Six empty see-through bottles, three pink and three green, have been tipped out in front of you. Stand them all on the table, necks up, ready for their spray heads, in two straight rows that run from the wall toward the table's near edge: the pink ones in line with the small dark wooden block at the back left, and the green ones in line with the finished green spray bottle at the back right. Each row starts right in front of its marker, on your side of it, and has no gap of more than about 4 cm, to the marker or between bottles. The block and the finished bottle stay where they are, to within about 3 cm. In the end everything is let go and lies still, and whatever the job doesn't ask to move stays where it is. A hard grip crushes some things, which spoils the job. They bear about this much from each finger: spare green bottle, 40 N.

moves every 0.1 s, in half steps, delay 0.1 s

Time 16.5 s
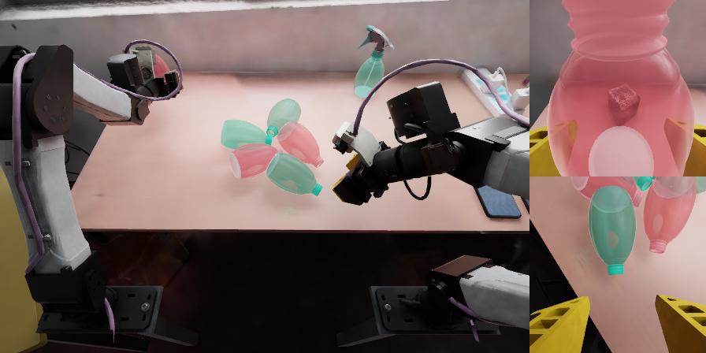C554 R539609329452580537558497582061 L421611425499528596600499502080

R488504493500494504500 L495518509507504504500
R491504492500494504500 L494522506505504503500
R491504492498494503500 L494524506
R492506490498494503500 L494524506
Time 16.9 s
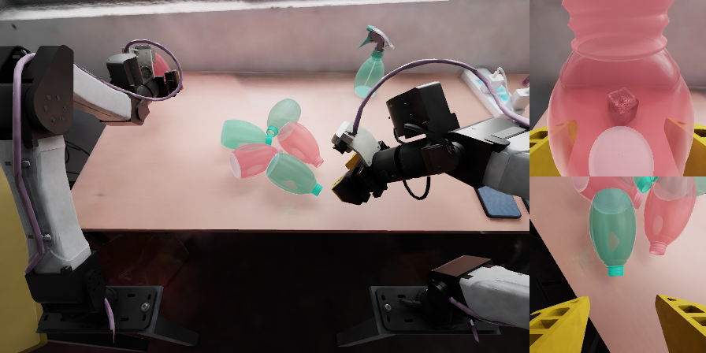C554 R538609329452579537557497582061 L422610425499526597600499501080

R491506492498494503500 L492524505
R491506492498494503500 L491526507
R491506492498494503500 L492526505
R491506492498494503500 L492524505
R492506490498494503500 L494524506
R492504490498494503500 L494524506
R492504493 L494524506
R494500494 L494524506
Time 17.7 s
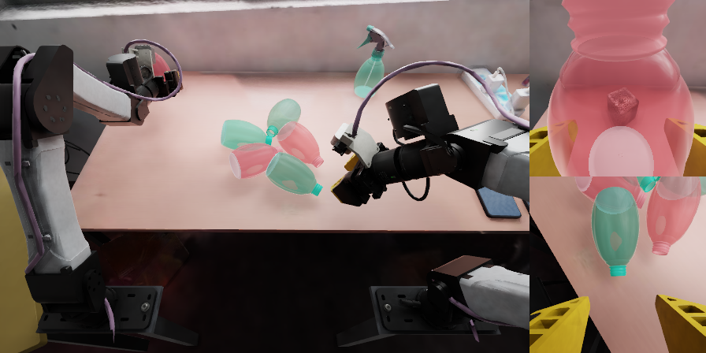C554 R538610329450579536556498582061 L422610425500526597600499501080

R496500495 L494524506
R496502495 L494522506
R496502495 L495510504
R498502496 L498496503
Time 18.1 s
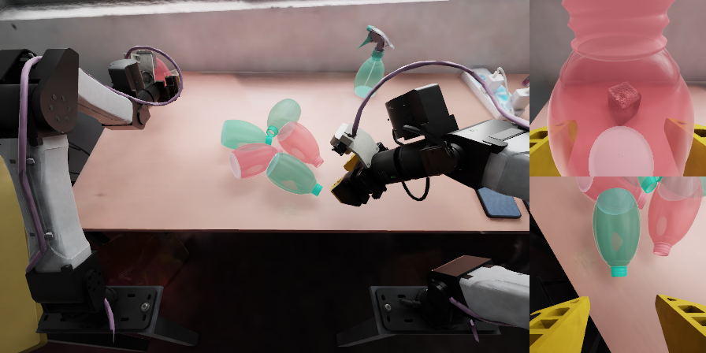C554 R538610329450579536556498583061 L421614426500526596600500500080

R498502496 L501488503
R498502496 L501490503
R498502496 L501492503
R498502496 L499492502
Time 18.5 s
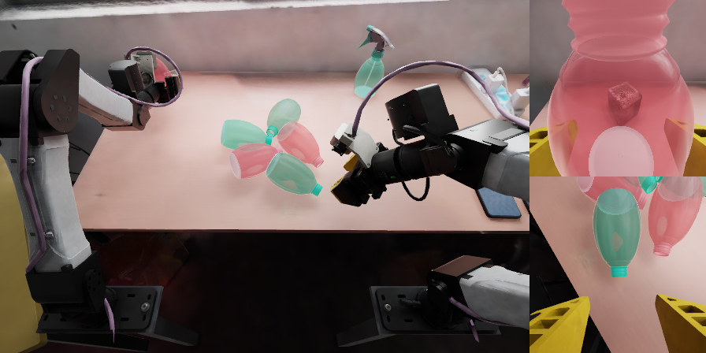C554 R538610328450579536556498583061 L421614426500525597600500500080

R498502496 L501494503
L501494503
L499494502
L499494502
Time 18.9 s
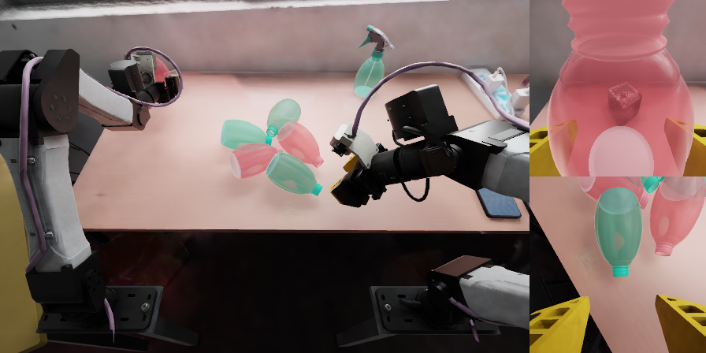C554 R537610328449579535555499583061 L421614426500525597600500500080

R490520508 L499504502
R481542516498498499500 L499516502
R473558521 L500528500
R473558526 L500538500
R480530525506504501500 L499526497
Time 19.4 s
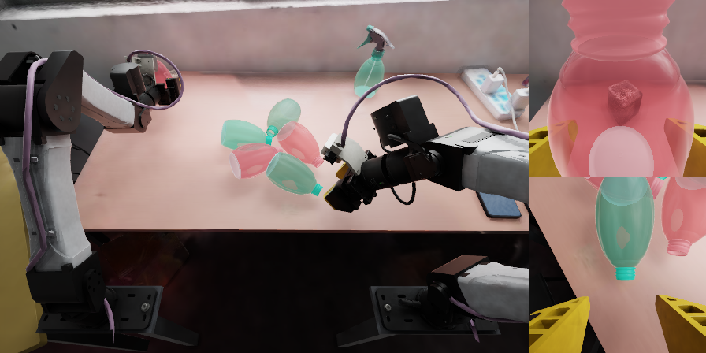C554 R535618328449581530553501585061 L421616426500525597600500500080

R484522530508506502500 L500518500
R487520529509508501500 L500512500
R487528525507508500500 L500512500
R493522519504508498500 L500512500
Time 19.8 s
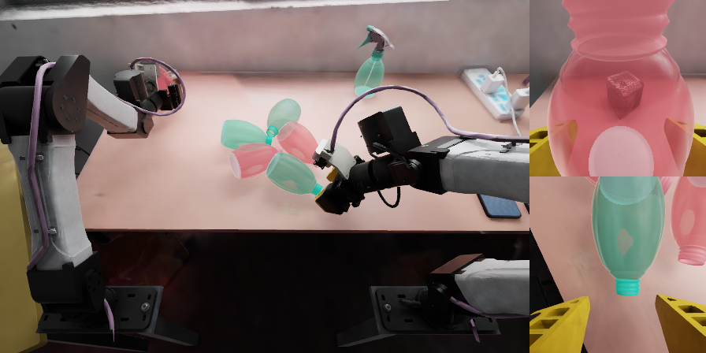C554 R531623330448580531552501586061 L421620426500525597600500500080

R495516520505508499500 L500512500
R497512521505508499500 L500508500
R497516517504508500500 L498508499
R499518513503508499500 L498510499
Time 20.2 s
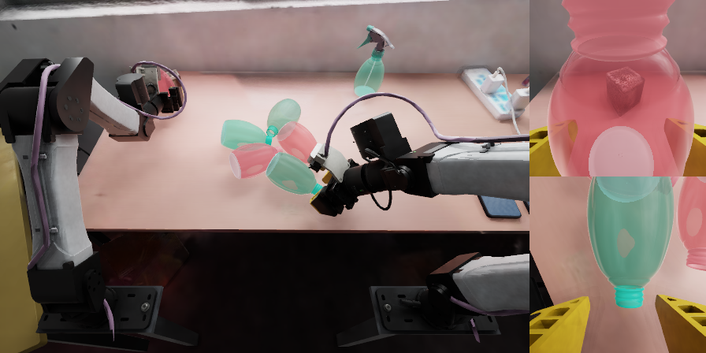C554 R529626331448579532552500586061 L421622426500525597600500500080

R499518513501508498500 L499512497
R498516515502508497500 L499512497
R499514513502508497500 L499510497
R502508513504508498500 L500508500
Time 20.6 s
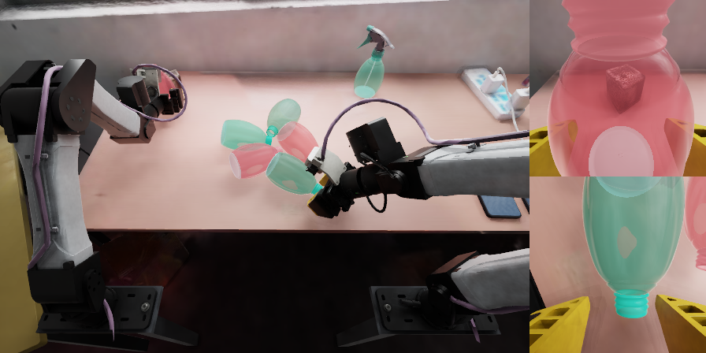C554 R528629332448579531552500586061 L421623425500524597600500500080

R504504512503508499500 L500508500
R505502510501506498500 L500508500
R507502509501506498500 L501508498
R507504509499506497500 L500508500
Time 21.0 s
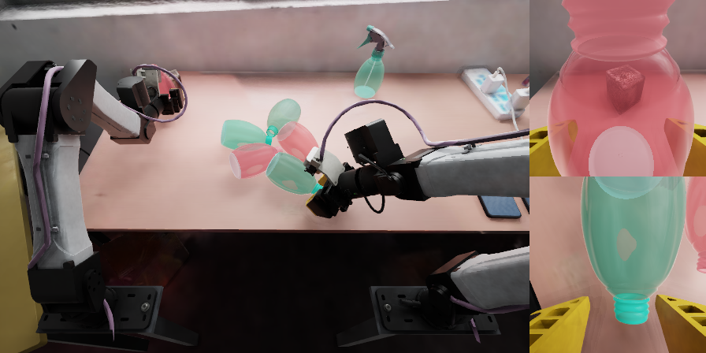C554 R528630332447579532552500585061 L421623425500524597600500500080

R507504509499506497500 L499508497
R508504507499506497500 L501508498
R507502509499506497500 L501508498
R507502509501506498500 L501508498
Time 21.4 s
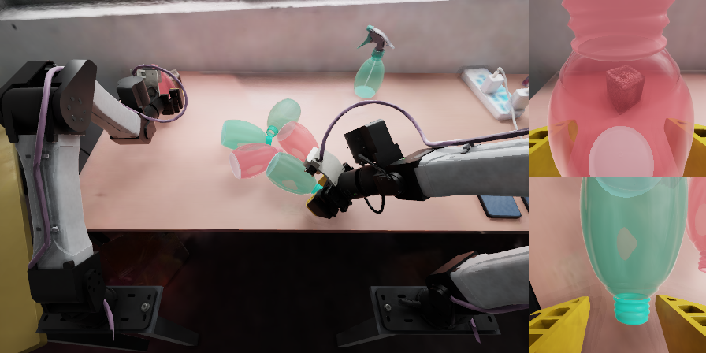C554 R528630332448579532552500585061 L421623425500523597600500500080

R507500509501506498500 L501508498
R507500509501506498500 L499508497
R508502507499506497500 L501508498
R508502507499506497500 L501508498
R508502507499506497500 L501508498
R508502507499506497500 L499508497
R508502507499506497500 L499508497
R508502507499506497500 L501508498
R506502506 L499508497
R504500505 L501508498
R502500504 L499508497
R502500504 L499508497
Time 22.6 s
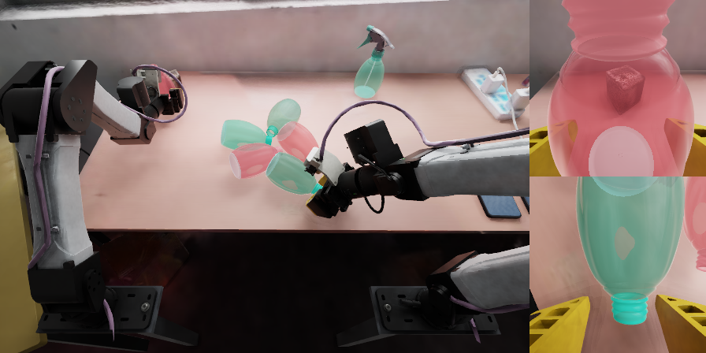C554 R528630333449579533553499585061 L421623425500523597600500500080

R502500504 L501508498
R502500504 L499508497
R502500504 L501508498
L499508497
L499508497
R501498503 L501508498
R501496503 L501508498
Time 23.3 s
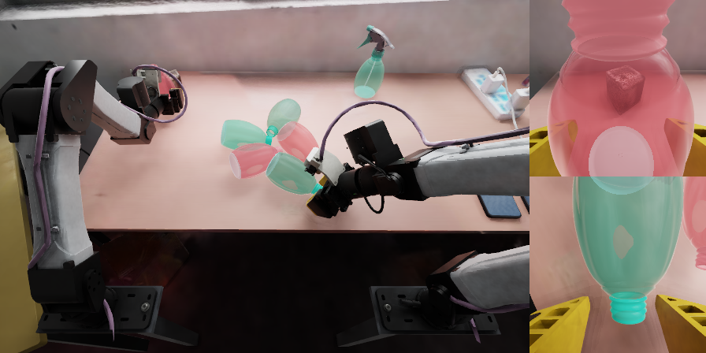C554 R529631333449580533554499584061 L421623425500523597600500500080

R499496502502500501495 L501508498497500501514
R498496503502500501495 L499508497497500501514
R498496503502500501491 L501508498497500501510
R498496503502500501491 L500506500
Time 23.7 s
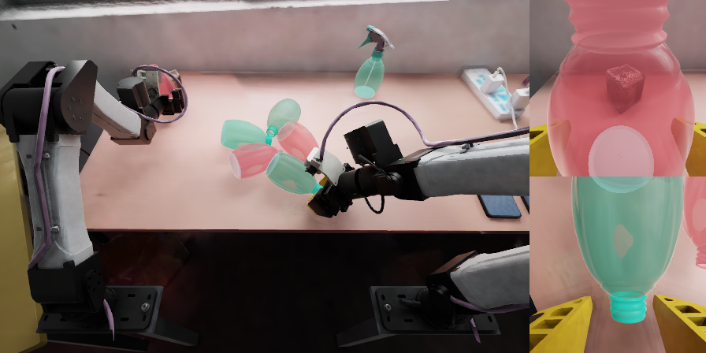C554 R529631333449580533554499584055 L421624425500523597600500499093

R498496503502500501491 L500502500
R498496503502500501491
R498496503502500501491
R498496503502500501491
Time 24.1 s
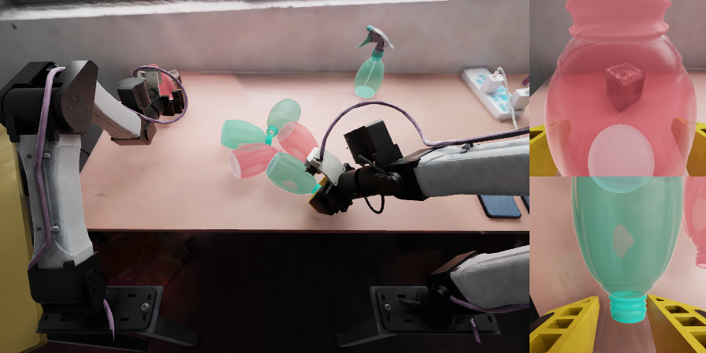C554 R529631333449580533554499584042 L421624425500524597600500499093

R498496503502500501491
R498496503502500501491
R498496503502500501491
R498496503502500501491
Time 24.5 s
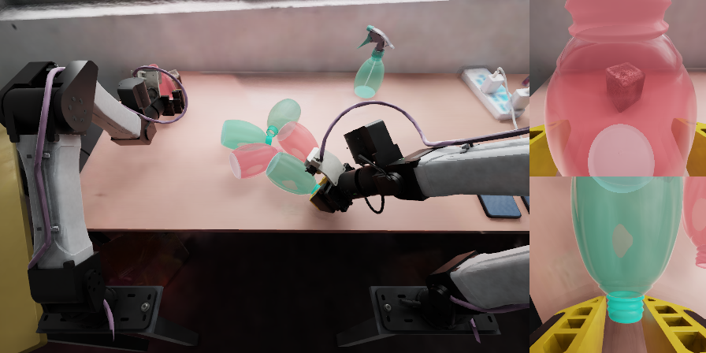C554 R529631333450580533554499584027 L421624425500524597600500499093

R498496503502500501491
R498496503502500501491
R498496503502500501491
R498496503502500501495 L500496500
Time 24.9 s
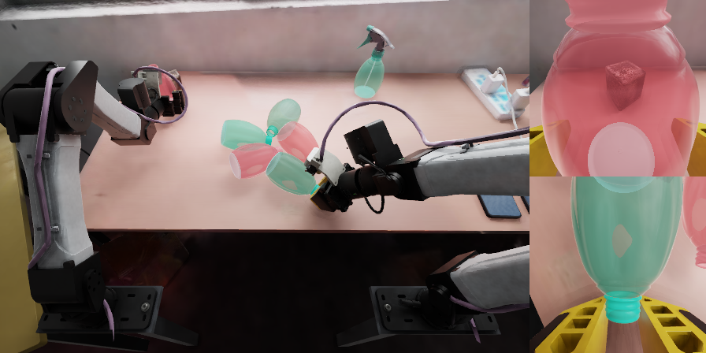C554 R529631333450580533554499584024 L421625425500525597600500499093

R499496502502500501495 L500496500
R498478499497502505495 L499482490
R499460497493504508506 L499468478498500503500
R501436494485508517500 L499442462494504510500
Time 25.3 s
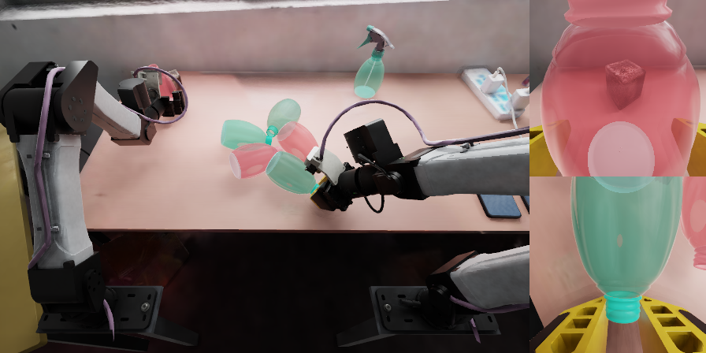C554 R529629334450579534556500583024 L421627424500527596600501499093

R501426487477512523500 L500404458494508517500
R504430477465514528500 L503376464496514526500
R504436470455516532500 L508376467493520531500
R507444469450520533500 L513406466485524533500
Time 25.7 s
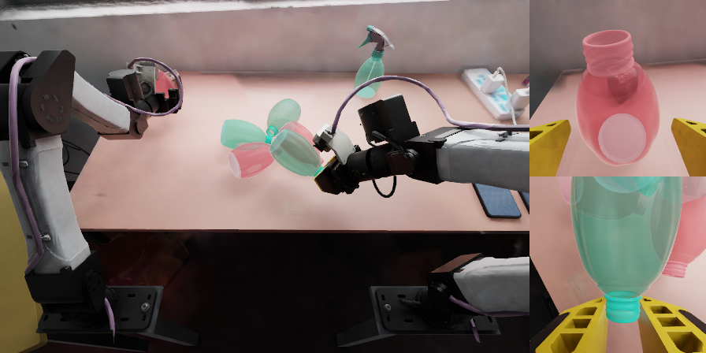C554 R530617336444576534562510578024 L421615418502531595600509495093

R506448471448522532500 L522440460475526534500
R506450478448522532500 L531456460470528534500
R508450484448524532500 L538454464472528535500
R510454492448526529500 L549440469478532533500
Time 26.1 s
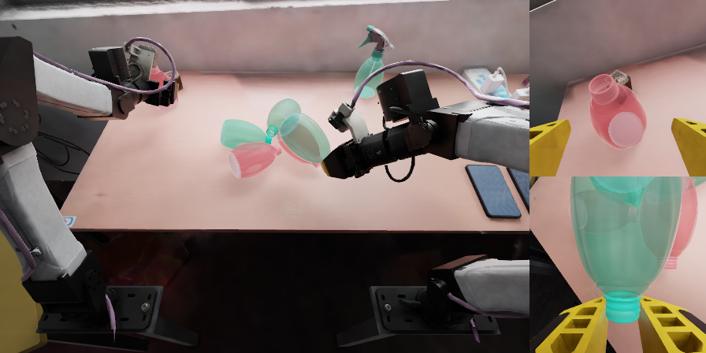C554 R532606338437572529570536562024 L424606412507544590595525481093

R511462497446526528500 L561432469481534531500
R512470503445526525500 L573436467482536529500
R516474508445528525500 L577442465482536529500
R518476513448530525500 L581450462482536529500
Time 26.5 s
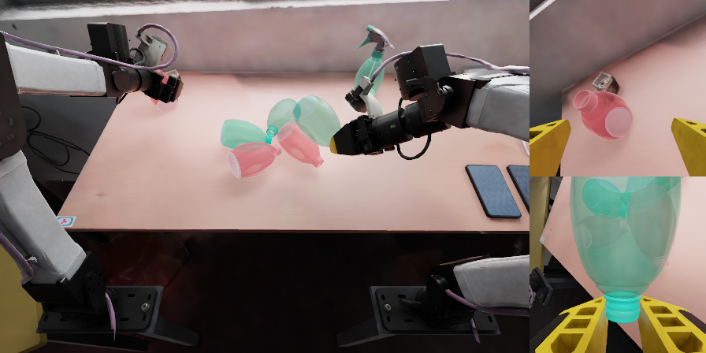C554 R536600343434571525574554541024 L433600409513554583586536463093

R519476519448530525500 L584452462482536529500
R522478525448530525500 L584452462485536528500
R522480530450530526500 L584450462485534528500
R524482531450532526500 L583454459488534528500
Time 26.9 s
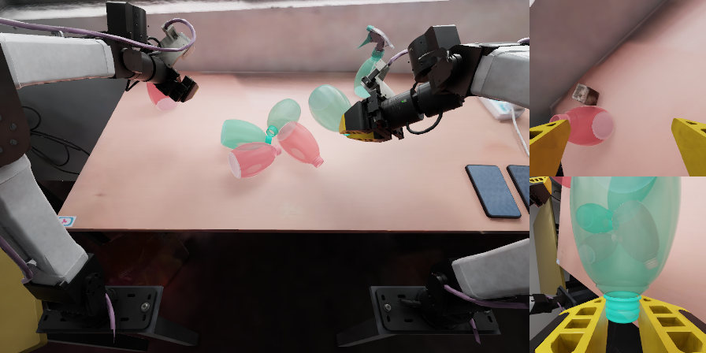C554 R542596351432569524573567514024 L447597404521565573571542443093

R524484531450532526500 L581458458488532528500
R512490514462520521500 L552470468492522521500
R514492515462520521500 L552478468491522523500
R515492518459522522500 L557486467490524524500
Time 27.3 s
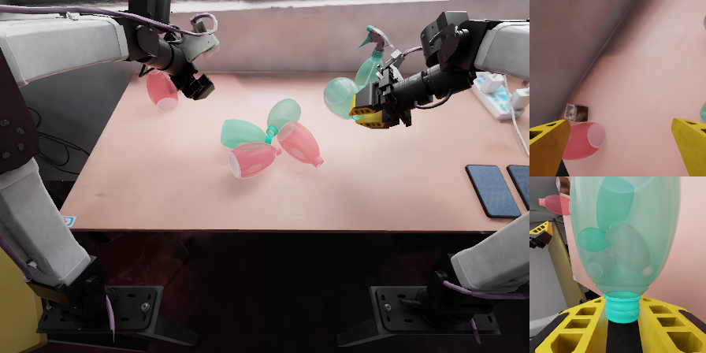C554 R547594358431568523568572491024 L460593399525571566556546431093

R510492515465518519500 L545486476491518518500
R515492521464522521500 L559490472491522518500
R517492522461524523500 L562498467489524522500
R510492518468518523500 L548500475491520518500
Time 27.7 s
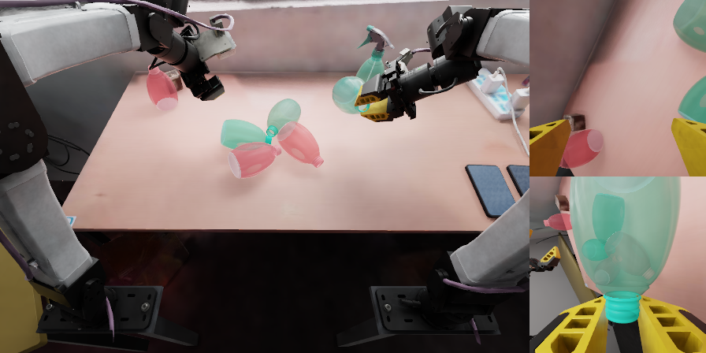C554 R550592365429567523561574473024 L468591395525575561543548423093

R516494524465522523500 L555498470492522521500
R516494524461524526500 L561498464491526523500
R509492520468520523500 L549496473493520519500
R513494524465522523500 L555498467493524519500
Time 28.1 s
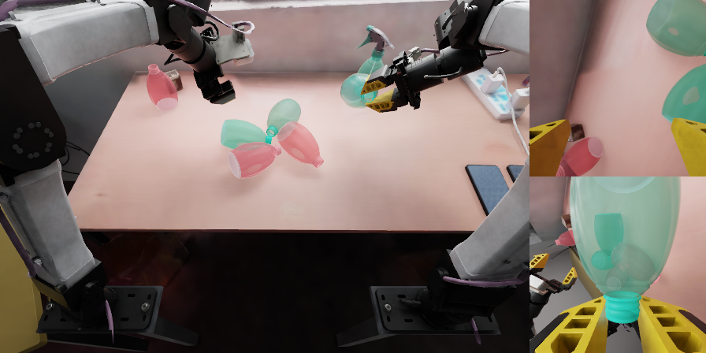C554 R555591371428565524553574459024 L477591391526579555529548417093

R515494525461524526500 L557502460491526523500
R509494520468518523500 L544502470494520517500
R514496523464522525500 L551504465493522519500
R514496523460526527500 L555506456492526521500
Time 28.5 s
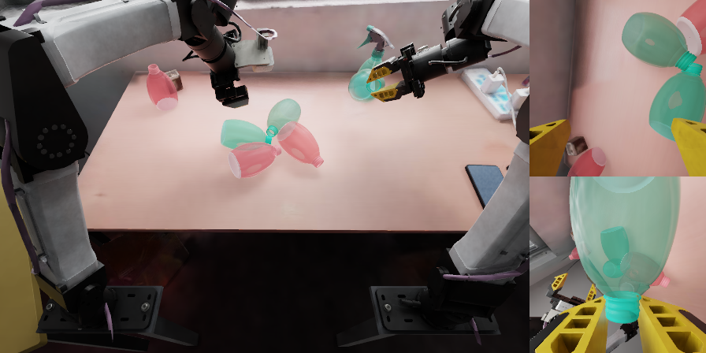C554 R559590378427563526542572444024 L487591386526583550514548413093

R508496519467520524500 L542502469494520517500
R513500522466522526500 L549506462495524520500
R515500525462526528500 L553508455494528522500
R509500520468520525500 L538506467496522519500
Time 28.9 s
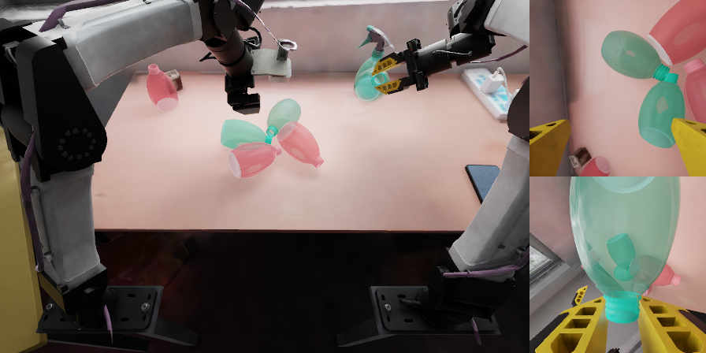C554 R562589384426561528528567431024 L495592381525586544499546411093

R512502523465524528500 L545510460495524520500
R512502526461526530500 L548514452494528522500
R519500539457530533500 L558516446495534525500
R524504542454534533500 L564522440495538525500
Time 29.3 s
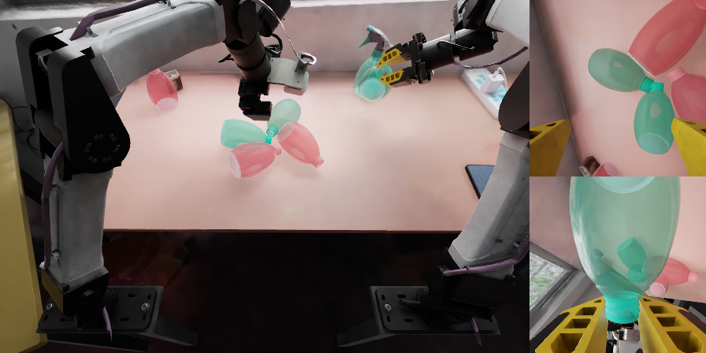C554 R566588391425558531512559420024 L504594376523589540482544412093

R524508538452534534500 L562526435495538527500
R522510534451536536500 L555528435495538527500
R521510536451536536500 L550528439497538528500
R521512536451536536500 L546530439498538527500
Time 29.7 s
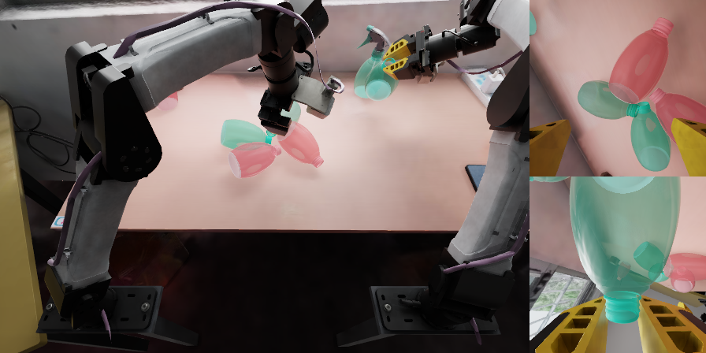C554 R572588399425555536490545411024 L516598366521592533459539418093

R523514539453536535500 L543532440498540527500
R519518535456534534500 L538532441499538525500
R512518523464526529500 L526522457499528521500
R508518519467522527500 L517520464500524519500
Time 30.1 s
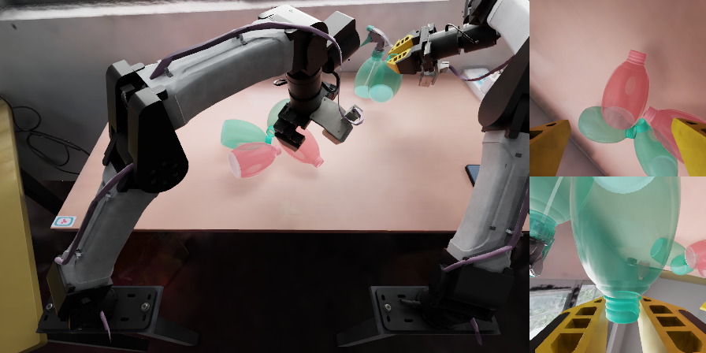C554 R577589407426553541467524409024 L526604357517594529438533429093

R506516517474518524500 L513518471501520514500
R505518515475516522500 L512518472501518514500
R504520512479514520500 L509518477502514513500
R502520508481510519500 L510522480500512512500
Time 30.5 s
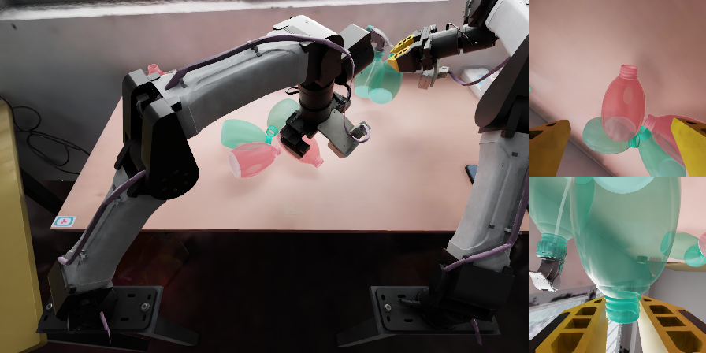C554 R579590410426552543457514411024 L528605354516595528430531435093

R501522505484508516500 L508520484498510511500
R500524504485506514500 L505518487499508509500
R498524503486504515500 L504516489500508507500
R498524503487504513500 L504516486500508507500
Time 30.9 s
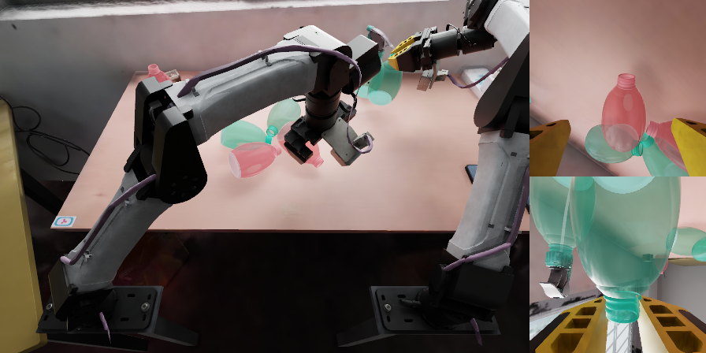C554 R580591411427551545452508413024 L530608352515595528426529439093

R499522502487504513500 L505518484500508507500
R497520501488502512500 L503516488500504507500
R497520498491500511500 L499514490499502506500
R495520497492498509500 L497514493499500506500
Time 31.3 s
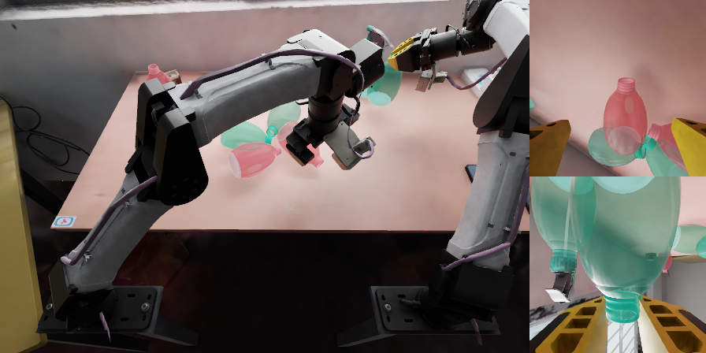C554 R581592412427551546449505414024 L531609351515595528424529442093

R494518494493498508500 L497514493499500506500
R494518494493498508500 L497512493499500506500
R494518494493498508500 L497510493
R495518492493498508500 L497508493
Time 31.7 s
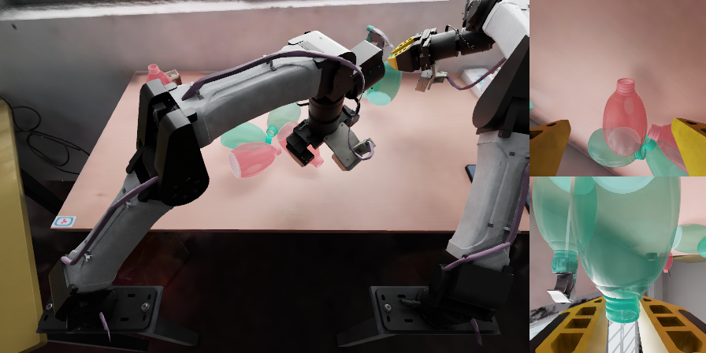C554 R581592413427551546449505414024 L531610351514595528424528442093

R493518491492498509500 L497506493
R493518491492496509500 L497506493
R493520491492496509500 L497506493
R493520491492496509500 L497506493
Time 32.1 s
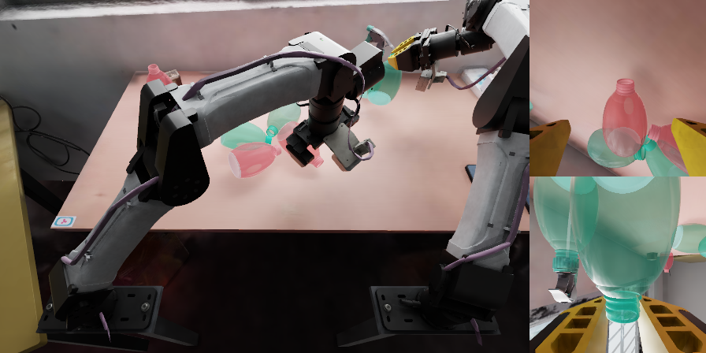C554 R581592413427551546449505414024 L531610351514595528424528442093

R493518489492496509500 L497506493
R493518489492496509500 L497506493
R493518489492496509500 L497506493
R492518490492496509500 L497506493
R493518489492496509500 L497504493
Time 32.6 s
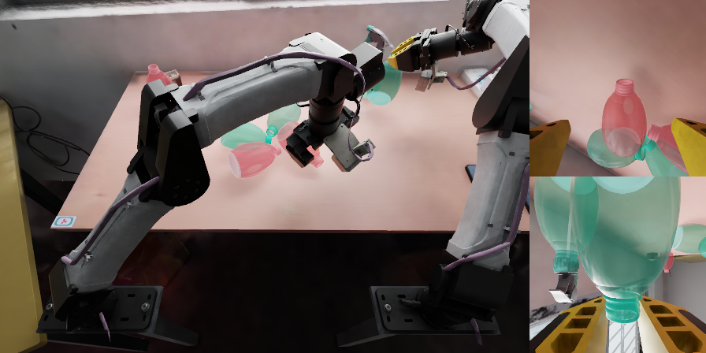C554 R581592413427550546449505414024 L531610351513595528423528442093

R493518491491498507500 L498500496
R493518491492498505500 L498498496
R493518491494498506500 L498498496
R493518491494498506500 L498498496
R493516491494498506500 L498498496
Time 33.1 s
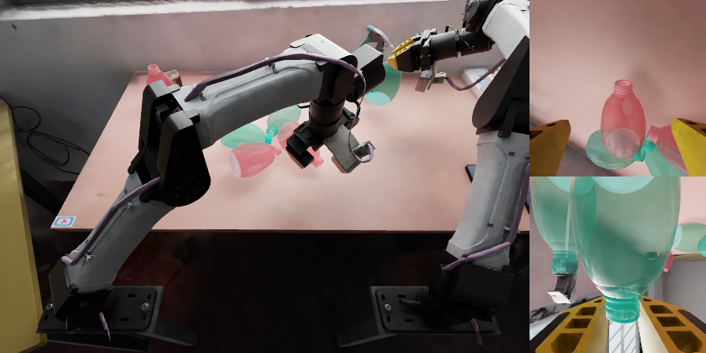C554 R581592413427550546449504414024 L531611351513595528423527442093

R495512492494498506500 L498498496
R495510492494498506500 L498498496
R495510492494498506500 L498498496
R493510491494498506500 L498498496
R494524494494498506500 L504524500497500501495
R492538498494498506500 L510548506497502501495
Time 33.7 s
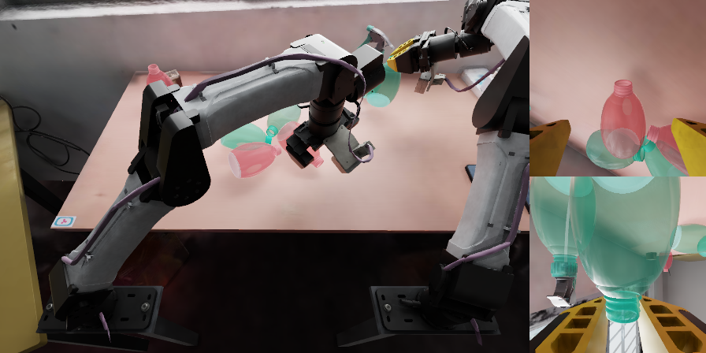C554 R581593413426550546449503414024 L531611351513595528423527442092

R490550497494498506500 L513568510497502501491
R490552497494498506500 L510578511497502501491
R490544497497498505500 L509570512497502501491
R491526499 L510542511499502497491
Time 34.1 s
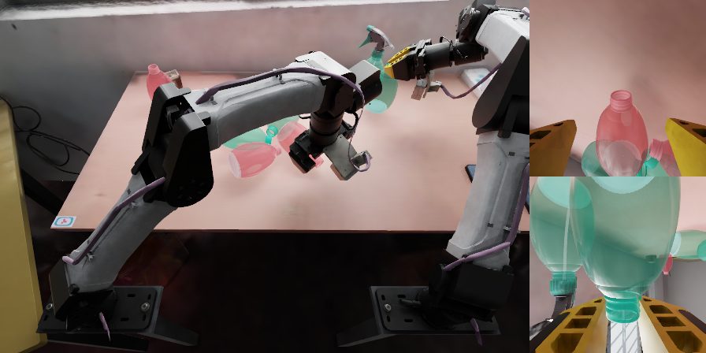C554 R581599413426550545449501414024 L532619351511596527422525443081

R489522498 L512530512500500496491
R490518497 L507526509500500496491
R490520494497498505500 L503530507499500497491
R491518492495498504500 L499532506498500499491
